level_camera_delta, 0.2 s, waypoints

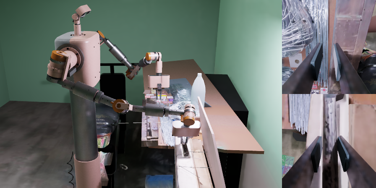R 240 829 1506, 1 88 47, 100 0 -1, 24. L 124 749 1974, 1 99 -14, -100 0 -5, 17. Camera 884, 0 34 94, 100 0 0

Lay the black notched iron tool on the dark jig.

R500491501500500500476 L495494562504492501499
